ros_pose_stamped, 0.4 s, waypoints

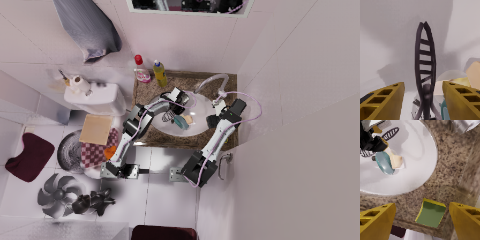R 289 -323 292, 29 10 -95, 30 -95 -1, 73. L 424 -111 67, 24 -27 -93, -74 -67 1, 52. Camera 15 -142 1248, 26 1 -97, 6 -100 0
right_pose: {position: {x: 0.2888, y: -0.3228, z: 0.2917}, orientation: {x: -0.976, y: -0.149, z: -0.155, w: 0.028}}
right_gripper: {position: 0.0727}
left_pose: {position: {x: 0.4243, y: -0.1108, z: 0.0670}, orientation: {x: 0.899, y: -0.398, z: 0.166, w: 0.078}}
left_gripper: {position: 0.0521}

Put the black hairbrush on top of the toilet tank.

right_pose: {position: {x: 0.2893, y: -0.3237, z: 0.2923}, orientation: {x: -0.975, y: -0.152, z: -0.157, w: 0.024}}
right_gripper: {position: 0.0720}
left_pose: {position: {x: 0.4217, y: -0.1100, z: 0.0619}, orientation: {x: 0.902, y: -0.394, z: 0.159, w: 0.074}}
left_gripper: {position: 0.0000}
